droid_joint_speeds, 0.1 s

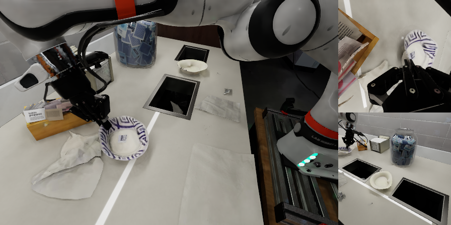R joints 10 68 28 -33 -15 72 -70, 614 260 55, -50 -4 -86, -86 -9 50, 9. Camera 368 510 402, 19 -73 -66, -94 -34 10

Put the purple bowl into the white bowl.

[-0.09, -0.75, -0.41, -1.05, 0.53, 0.39, -0.04, 0.90]
